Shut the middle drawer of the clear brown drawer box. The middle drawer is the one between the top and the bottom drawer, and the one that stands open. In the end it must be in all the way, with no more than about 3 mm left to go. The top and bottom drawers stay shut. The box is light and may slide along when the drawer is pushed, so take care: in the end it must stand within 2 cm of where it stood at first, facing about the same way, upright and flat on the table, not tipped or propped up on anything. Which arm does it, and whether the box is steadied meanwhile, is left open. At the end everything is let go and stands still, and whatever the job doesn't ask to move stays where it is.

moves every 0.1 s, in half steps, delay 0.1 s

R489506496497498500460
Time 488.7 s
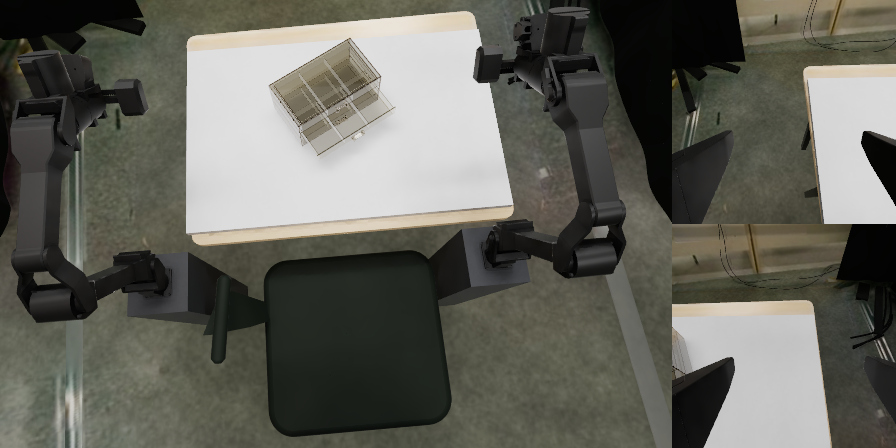C575 R580686393493564577600501508087 L389688372494566575600500508086

R479510491496494501460
R475514490496494501460
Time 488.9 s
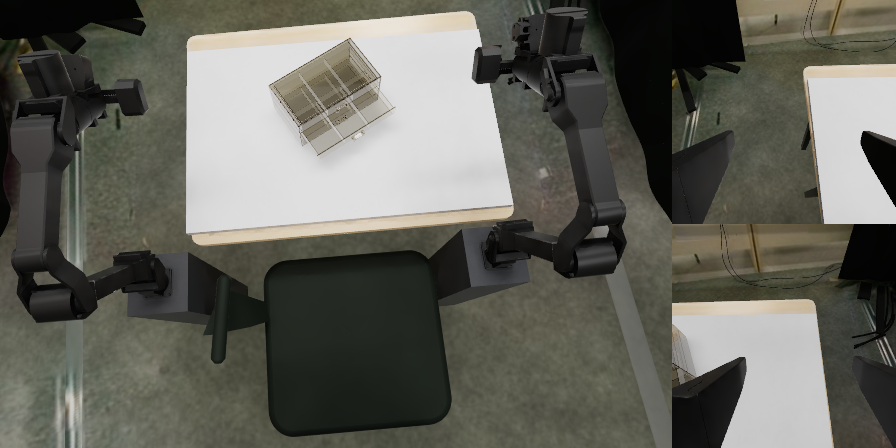C575 R578687392491565575599502511049 L389688372494566575600500508086

R475516490496494501460
R481510493497496500473
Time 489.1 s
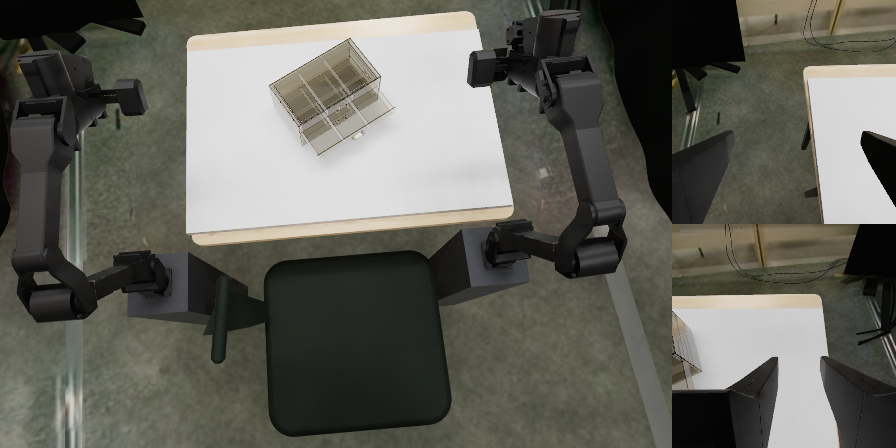C575 R575689391489567574599503513014 L389688372494566575600500508086

R483506493497496500486
R479508491497494500500
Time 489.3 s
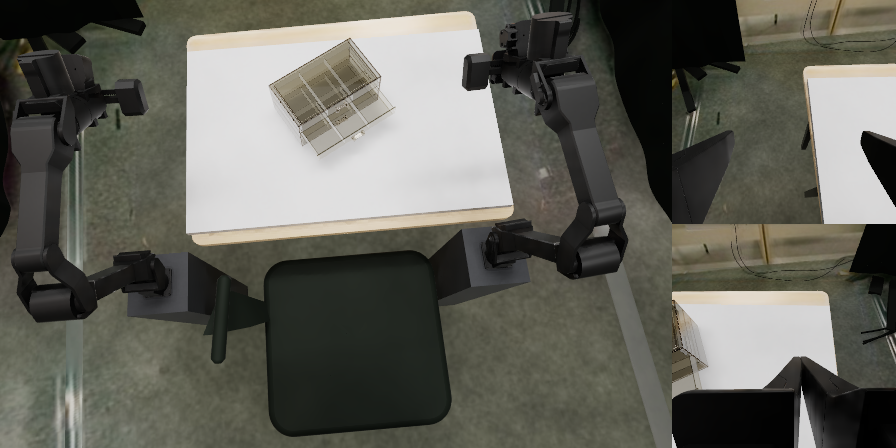C575 R574690390488567573599503514000 L389688372494566575600500508086

R475512490494494500500
R475514490494494500500
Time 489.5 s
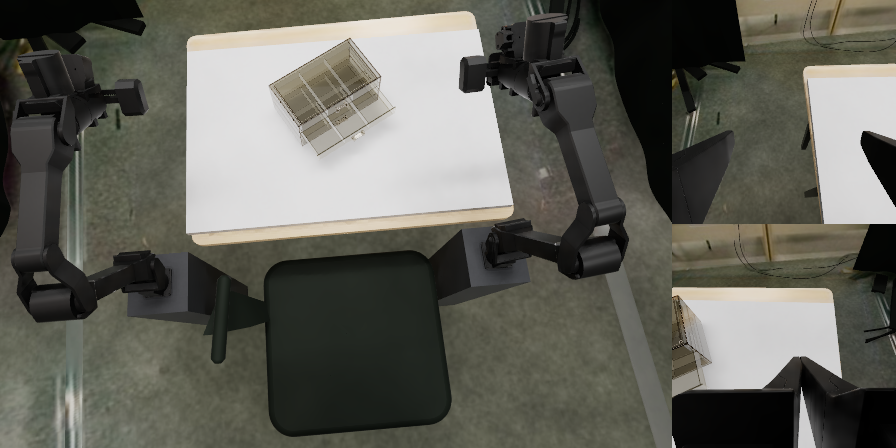C575 R571691389486568572599503516000 L389688372494566575600500508086

R475510490496494501500
R472512489494494500500
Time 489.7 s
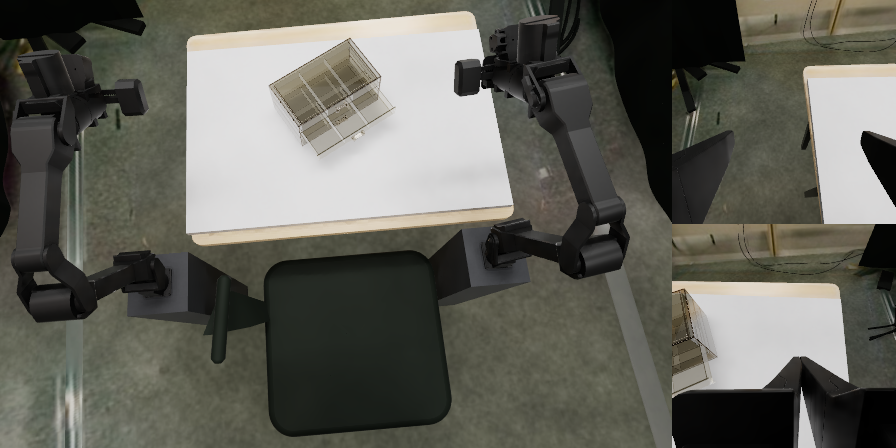C575 R568692388485570570598503518000 L389688372494566575600500508086

R472512489494494500500
R482506492
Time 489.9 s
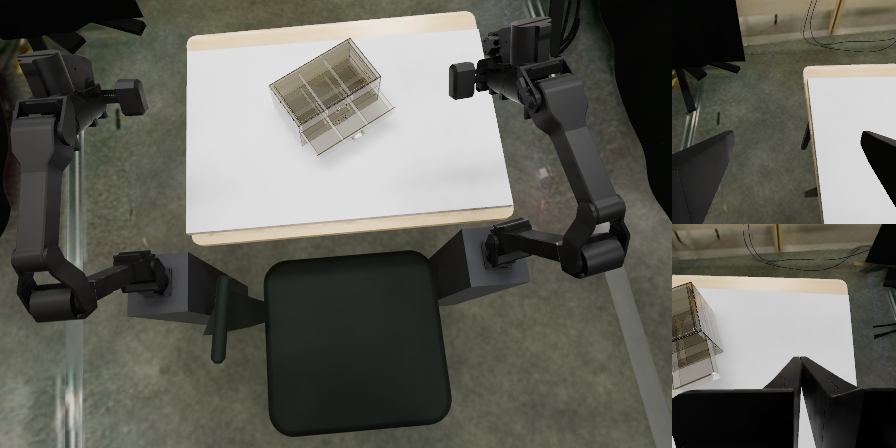C575 R565694386484571568598503520000 L389688372494566575600500508086

R483506493497496500500
R479510491496494498500
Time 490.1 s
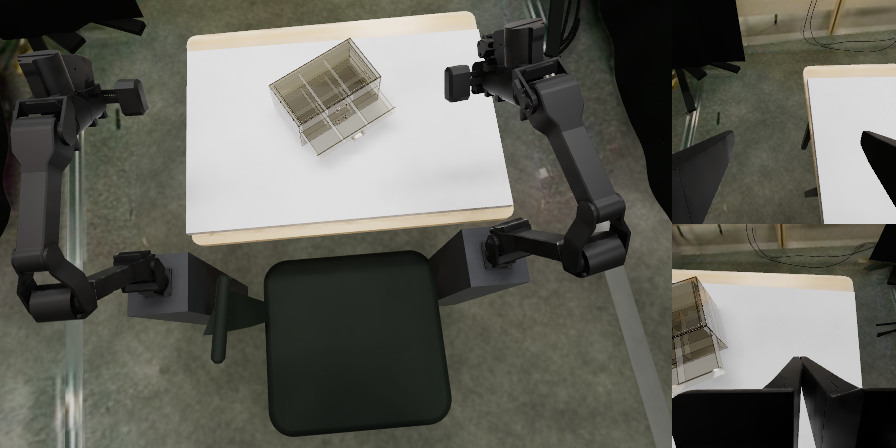C575 R564695386483572567598504521000 L389688372494566575600500508086

R475510490494494500500
R475510490496494498500
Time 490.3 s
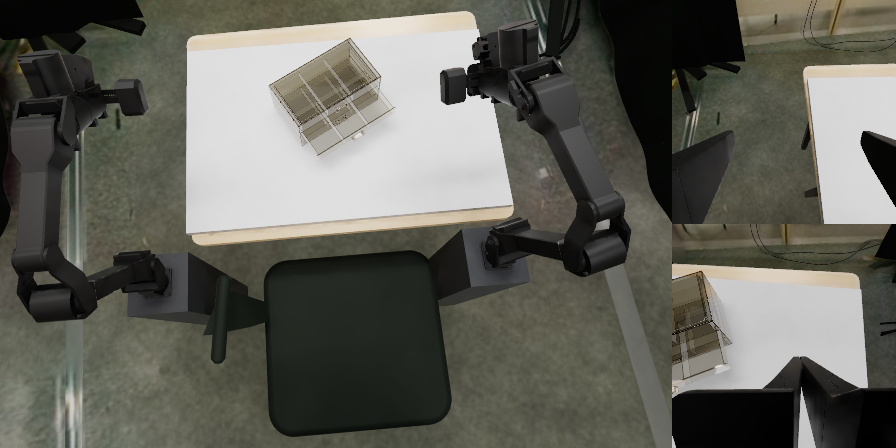C575 R561696384481573565597504524000 L389688372494566575600500508086

R475510490497494500500
R475510490494494500500
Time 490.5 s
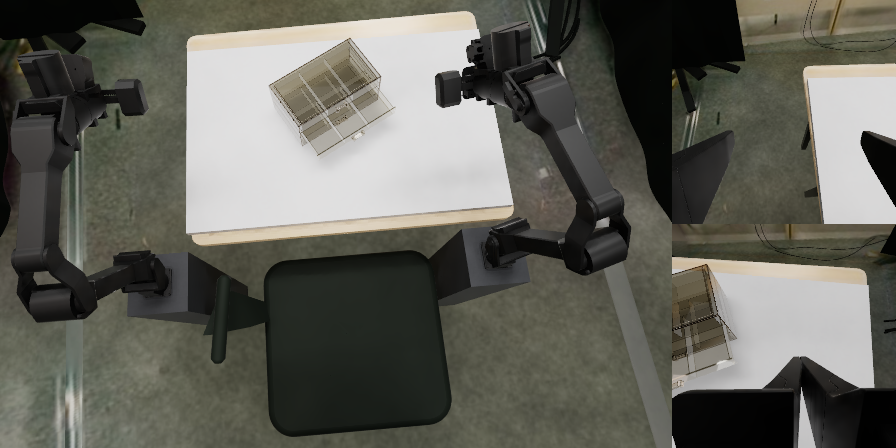C575 R558697383480574564597504526000 L389688372494566575600500508086

R475510490494494500500
R479508491
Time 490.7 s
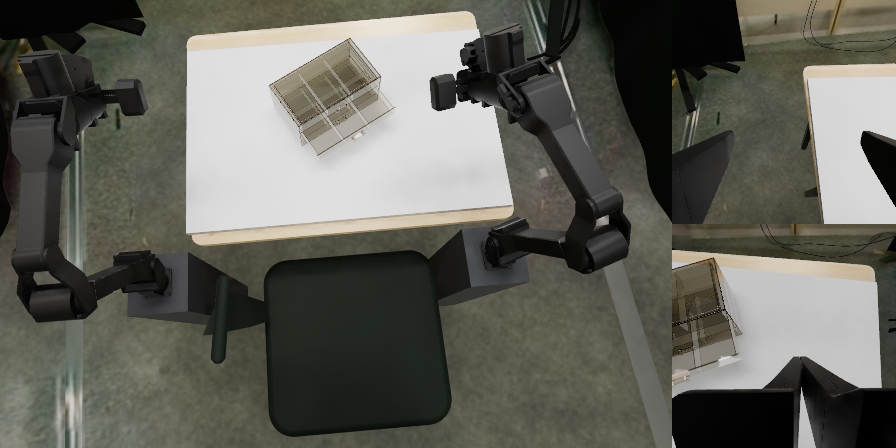C575 R556698382479576562596504527000 L389688372494566575600500508086

R481508493497496500500
R479510491496496498500
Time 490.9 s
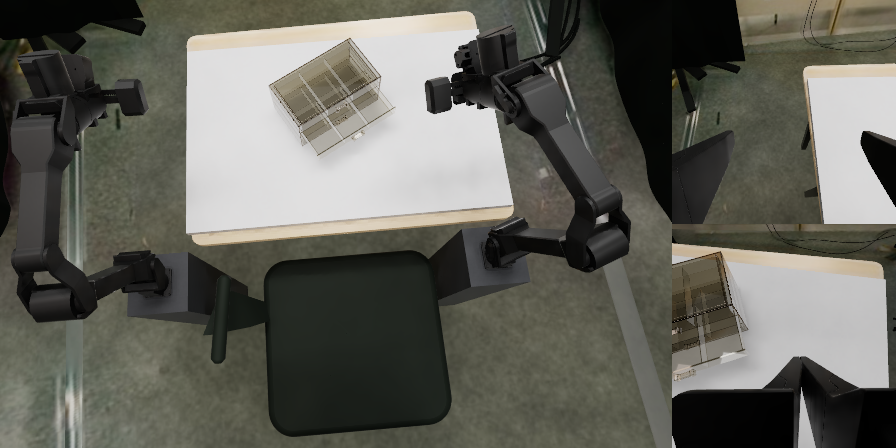C575 R554699381478576561596504529000 L389688372494566575600500508086

R475510490496494498500
R474510488496494498500
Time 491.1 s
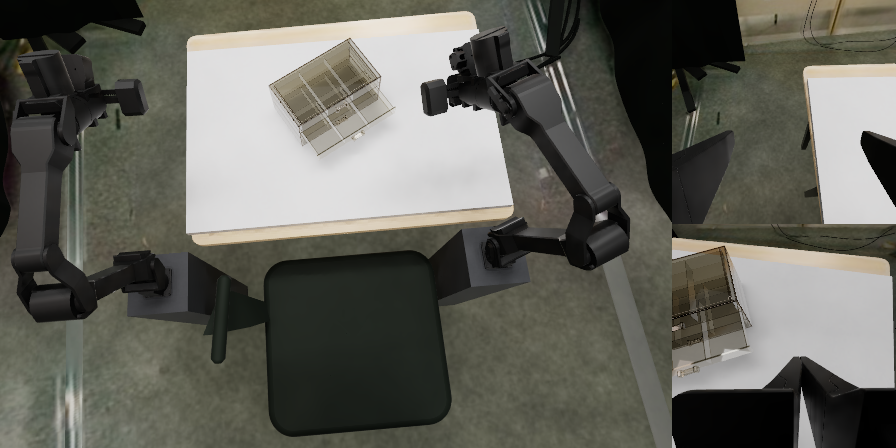C575 R552701380478578559595504531000 L389688372494566575600500508086

R477510488496494498500
R477510488496494498500
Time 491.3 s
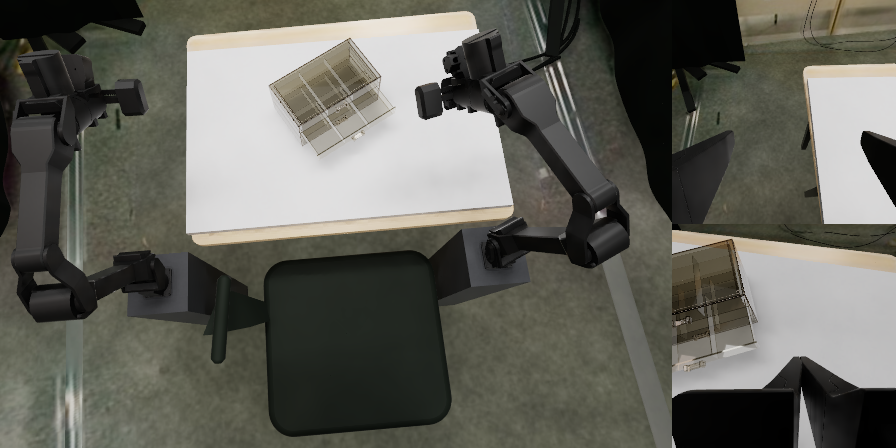C575 R549702378477579557595504532000 L389688372494566575600500508086

R475510490496494498500
R481508493
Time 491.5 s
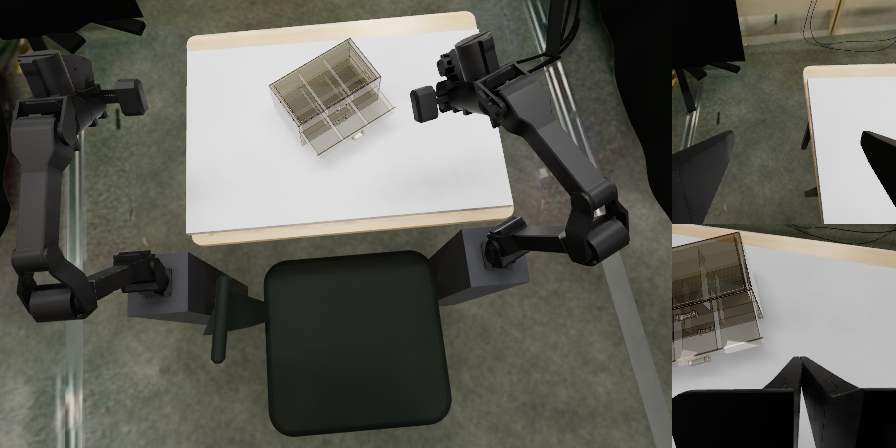C575 R547703377476580555594504534000 L389688372494566575600500508086

R482508492497496500500
R480510489496494498500
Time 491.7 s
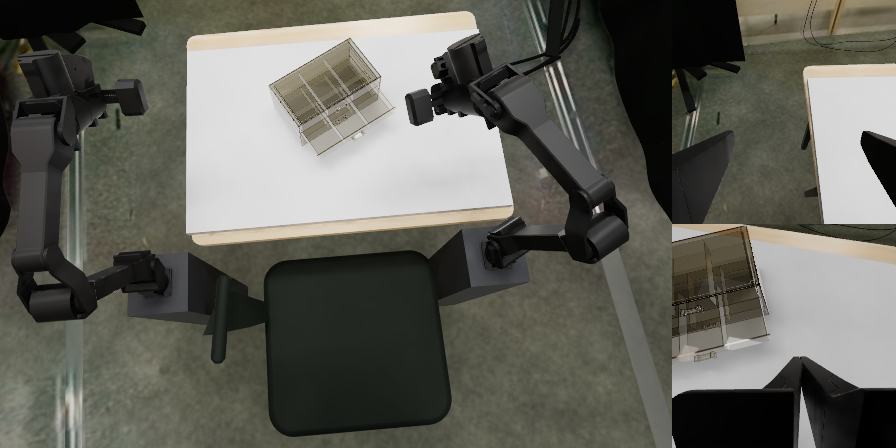C575 R545704376476580554593504535000 L389688372494566575600500508086

R475512490496494498500
R475512490497494497500
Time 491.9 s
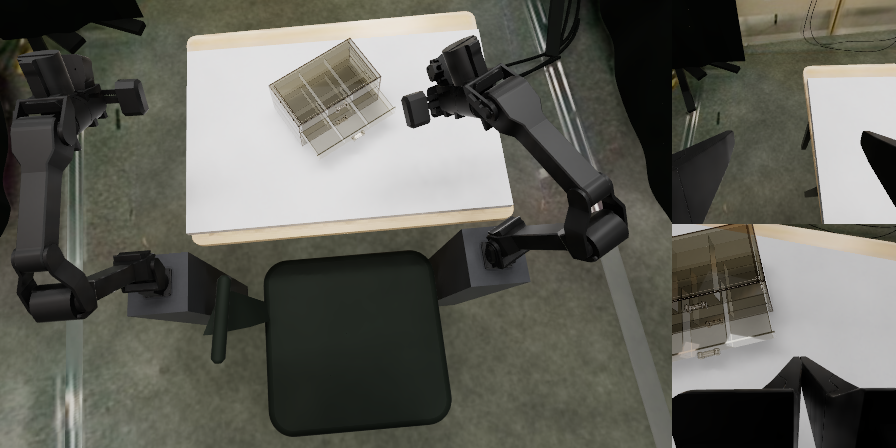C575 R542705375475582552592504538000 L389688372494566575600500508086

R477512488497494497500
R477512488496494498500
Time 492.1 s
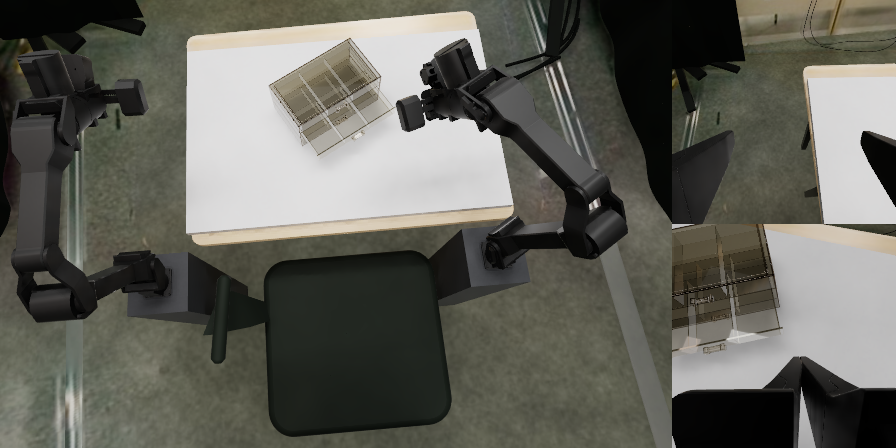C575 R540707373475582551592503540000 L389688372494566575600500508086

R477512488496494498500
R482508492
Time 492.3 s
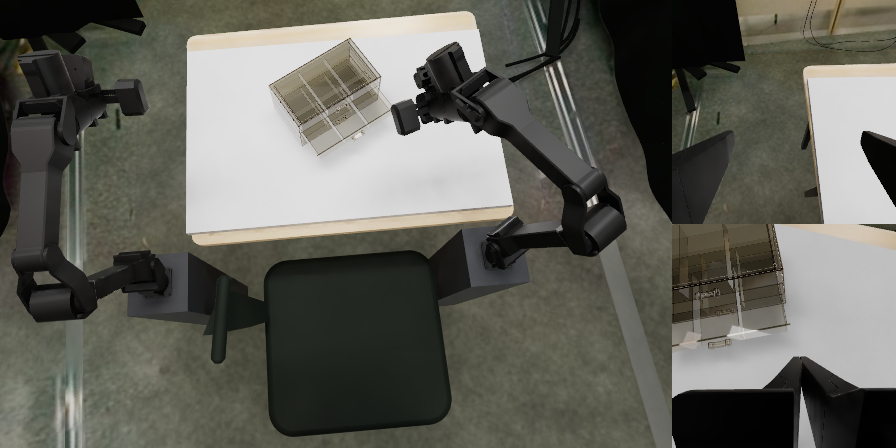C575 R538708372475583549591503541000 L389688372494566575600500508086

R483510493499496498500
R478514490497494497500
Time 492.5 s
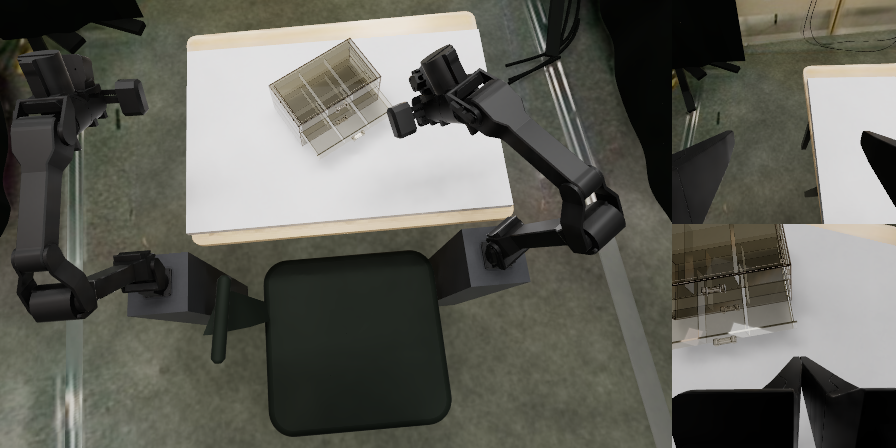C575 R536709371474584548590503543000 L389688372494566575600500508086

R478516490497494497500
R478516487496494495500
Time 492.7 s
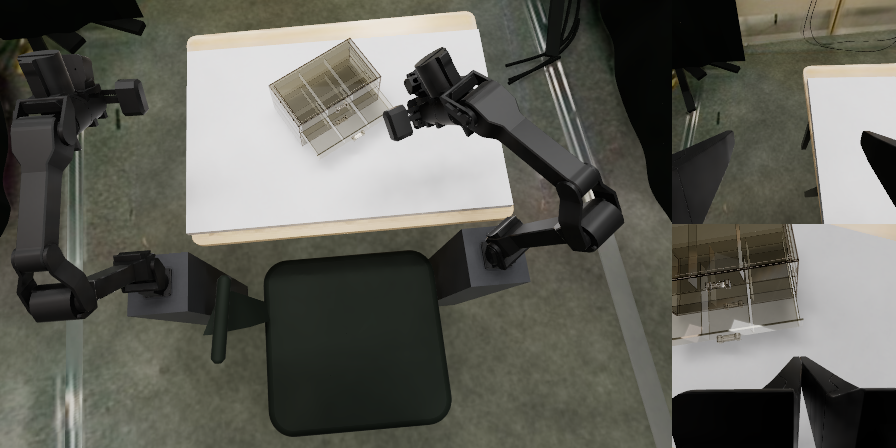C575 R534711370474585546589503545000 L389688372494566575600500508086

R480516489496496498500
R478514490496496498500
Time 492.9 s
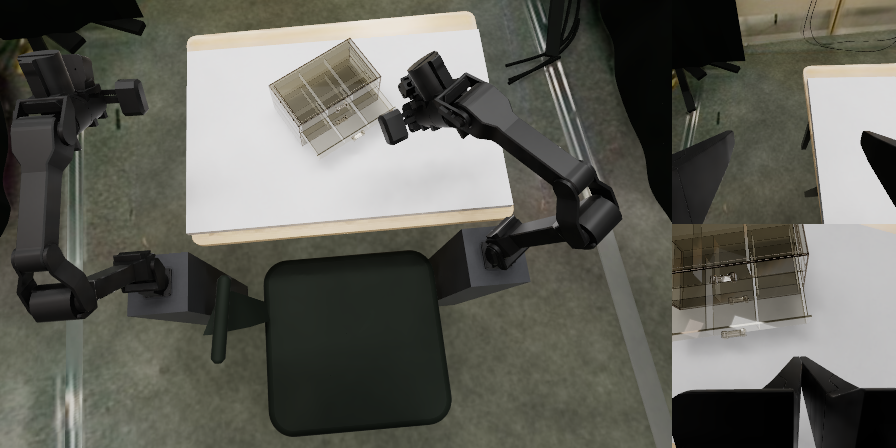C575 R532713369474585545589502546000 L389688372494566575600500508086

R478516490497494497500
R482512492
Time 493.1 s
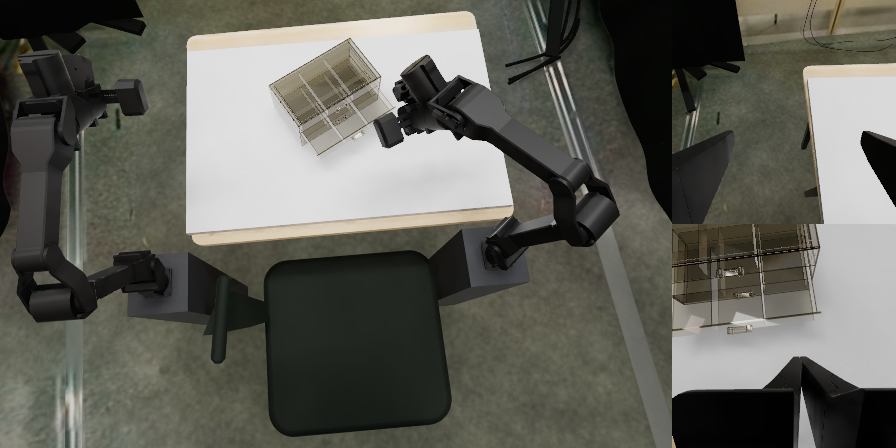C575 R530715367474587543588502547000 L389688372494566575600500508086

R482512492499496498500
R482514492497496497500
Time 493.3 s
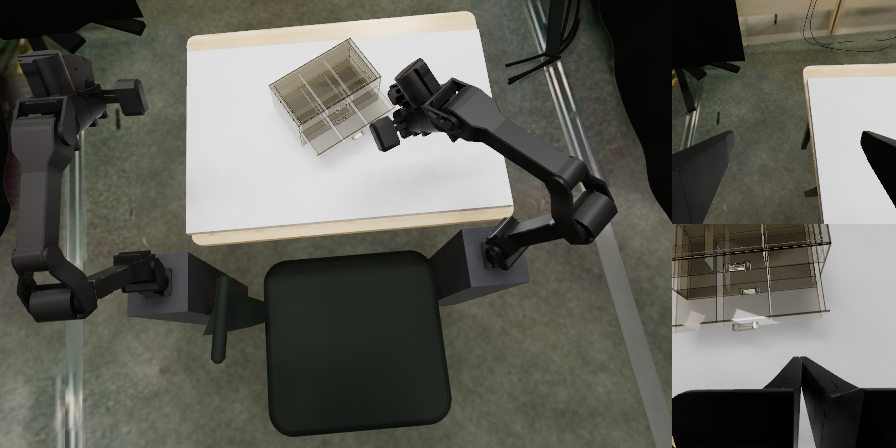C575 R528716366474587542587502549000 L389688372494566575600500508086

R481518490497496497500
R482514492499496498500
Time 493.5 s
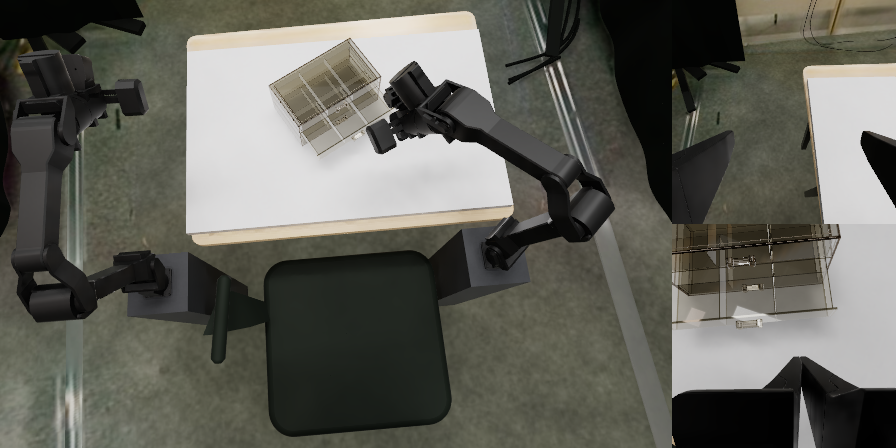C575 R526718365475588541587501550000 L389688372494566575600500508086

R483514493499496498500
R485514492497496497500
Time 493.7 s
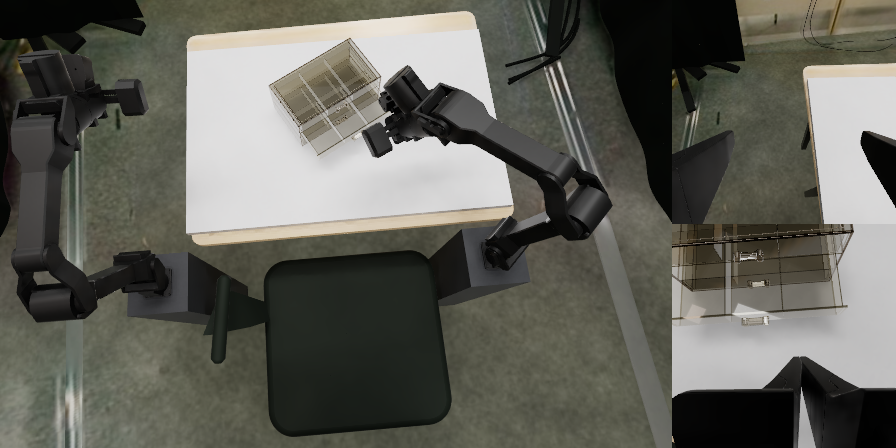C575 R525720364475588540586501551000 L389688372494566575600500508086

R486512493
R488510495499496498500
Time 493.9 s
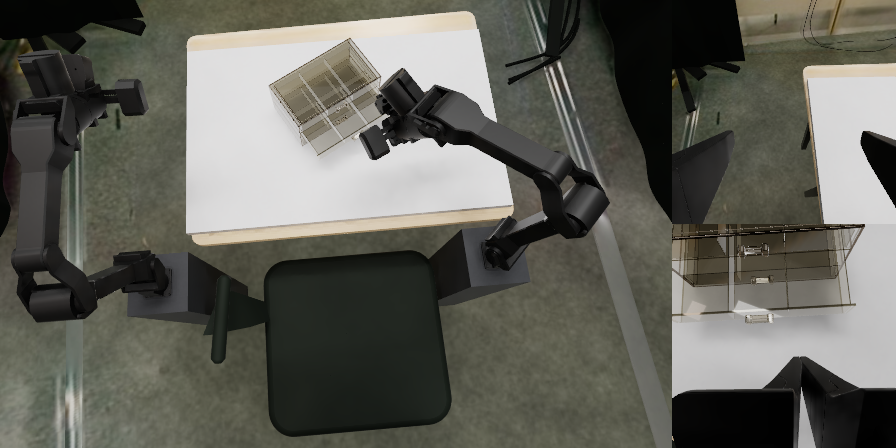C575 R523721363475589539585501552000 L389688372494566575600500508086

R490510495
R492508494
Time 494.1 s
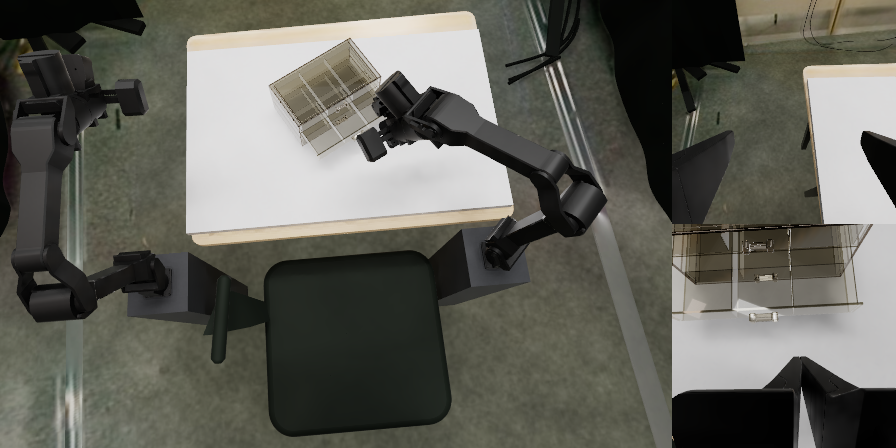C575 R522722363475589538585501553000 L389688372494566575600500508086

R493506495499498498500
R492506497
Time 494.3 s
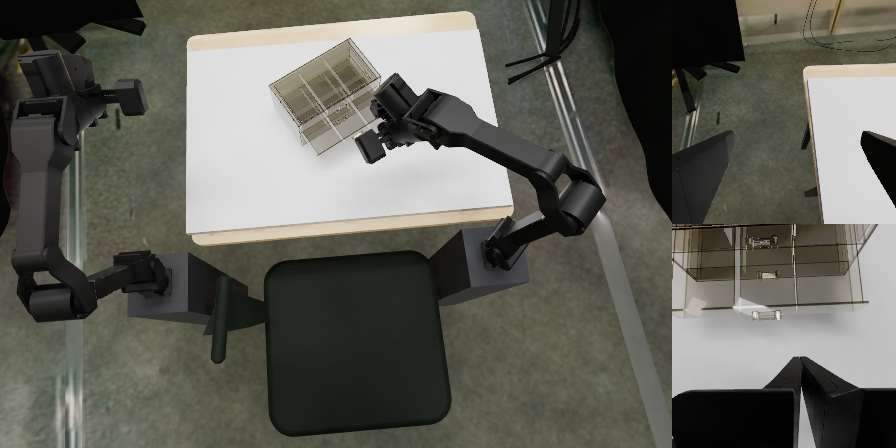C575 R522723362475589538584501554000 L389688372494566575600500508086

R493506498
R493506498500498500500
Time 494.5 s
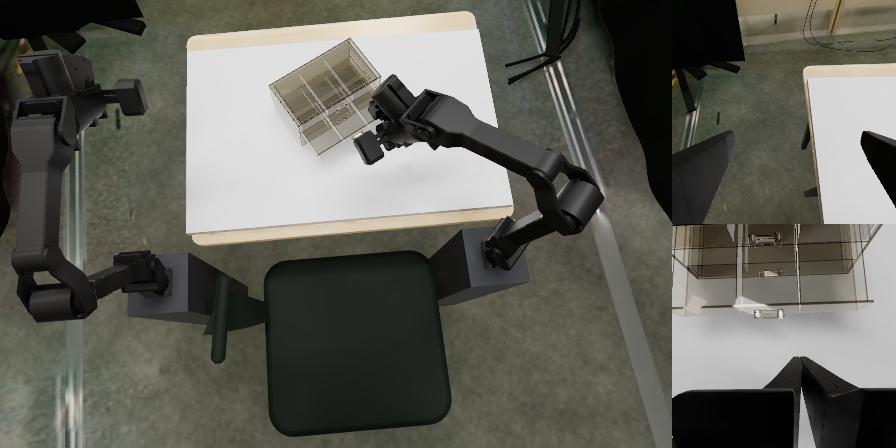C575 R521724362475589537584501554000 L389688372494566575600500508086

R495506497
R495504497
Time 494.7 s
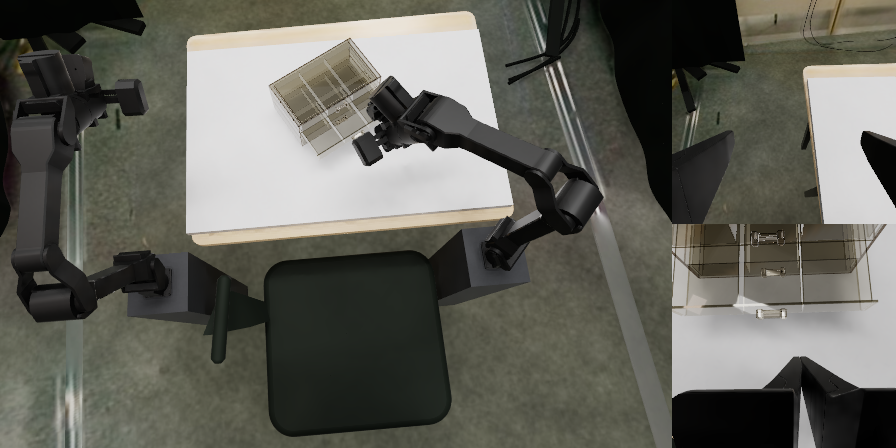C575 R520725362475589537584501554000 L389688372494566575600500508086

R495506497499498498500
R493504498
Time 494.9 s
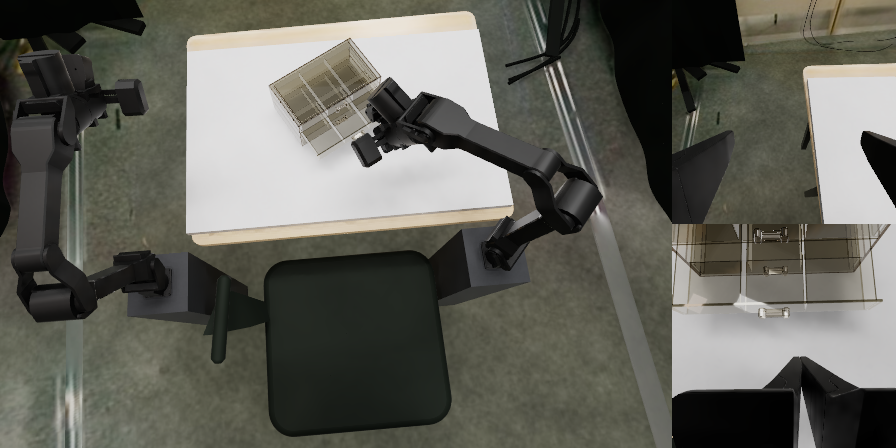C575 R520725361475590537584500555000 L389688372494566575600500508086

R496504498
R495504497
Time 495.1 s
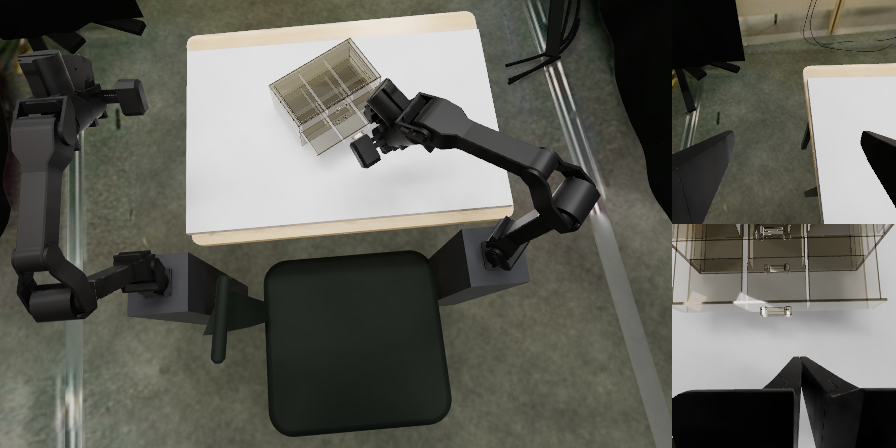C575 R519726361476590536583500555000 L389688372494566575600500508086

R495506497499498498500
R493506495
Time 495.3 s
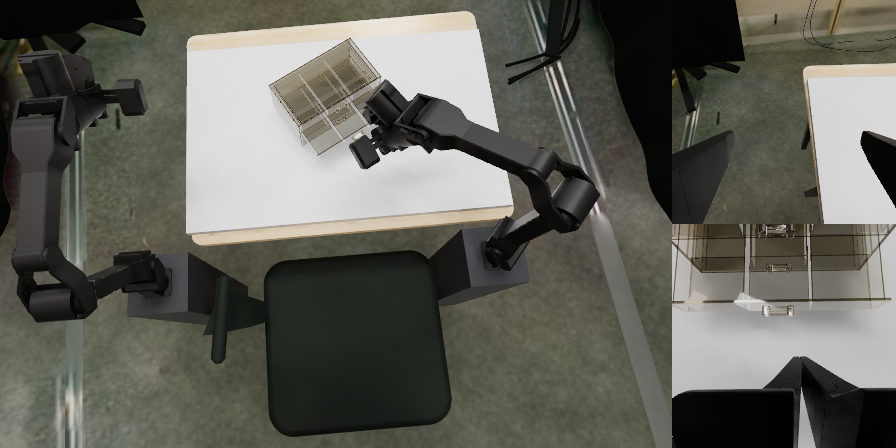C575 R519727360476590536583500556000 L389688372494566575600500508086

R495504497
R496504498
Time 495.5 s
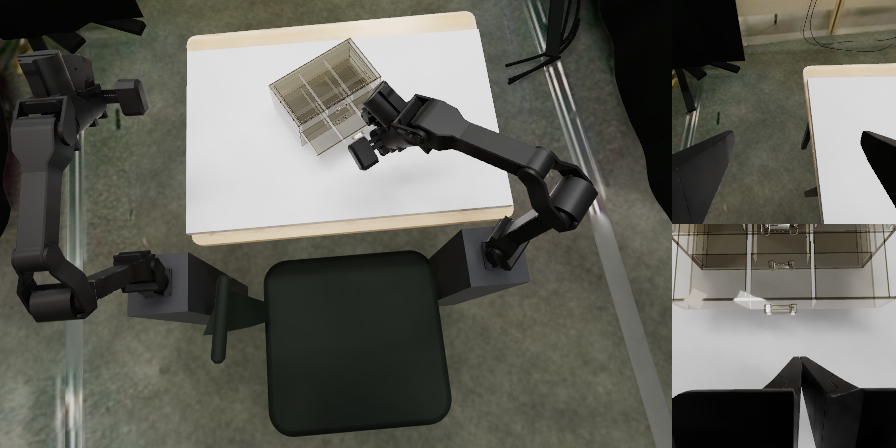C575 R518727360476590535583500556000 L389688372494566575600500508086

hold
hold
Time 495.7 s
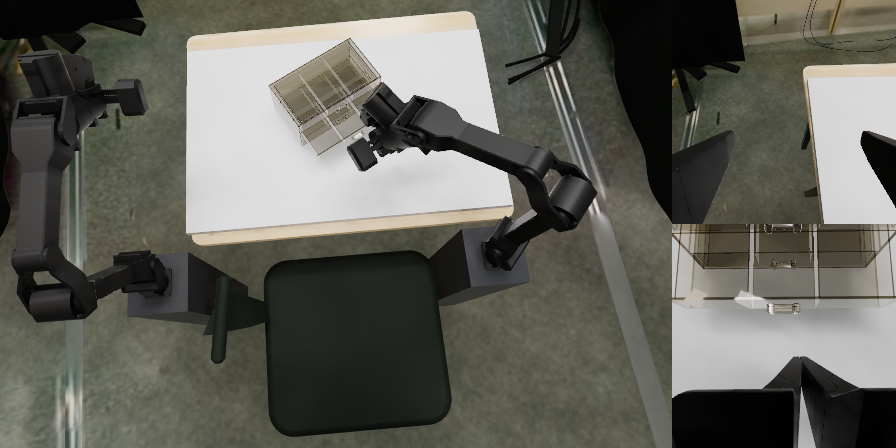C575 R518728360476590535583500556000 L389688372494566575600500508086

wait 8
R497510500
R494522500
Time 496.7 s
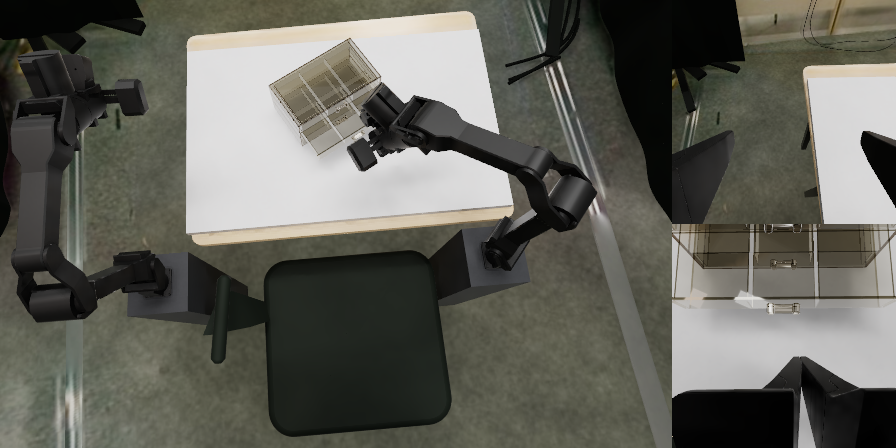C575 R518728360476590536583500556000 L389688372494566575600500508086

R493530498
R495530497
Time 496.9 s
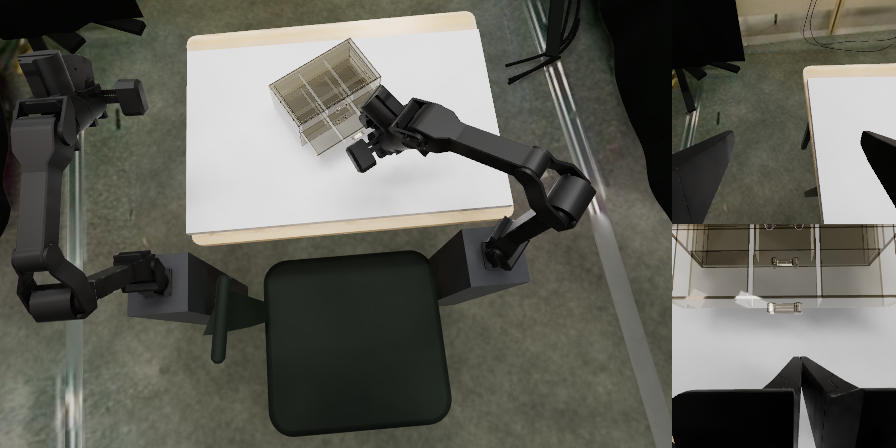C575 R517731360476590536583500556000 L389688372494566575600500508086

R493530501
R493530504
